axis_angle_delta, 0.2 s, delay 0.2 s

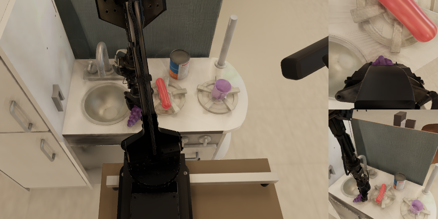R 235 44 27, -1 -1 -100, -61 -80 1, 39. Camera -200 1 718, 54 -4 -84, -3 -100 3

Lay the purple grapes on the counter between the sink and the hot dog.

position: 0.1 0.1 -0.9; rotation: 0.63 -0.53 -0.57 0.6; gripper: 0.0
